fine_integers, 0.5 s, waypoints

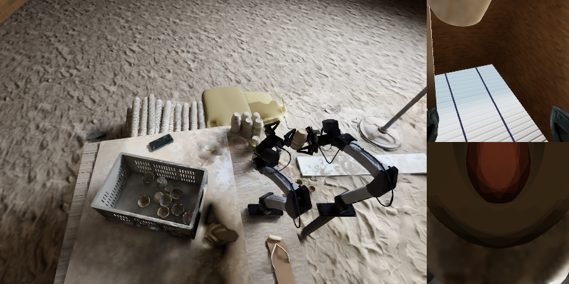R 241 64 313, -6 95 -30, 99 2 -14, 68. L 250 167 455, 59 -74 32, 80 51 -32, 97. Camera -426 542 1255, 59 -2 -81, -2 -100 2
24051,6390,31287,-14634,-13396,-9145,6811,24986,16650,45549,3565,12701,-10661,9742

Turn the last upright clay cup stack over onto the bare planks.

24100,9390,24287,-15471,-13015,-10718,6560,25252,20647,46549,115,12296,-11464,9812
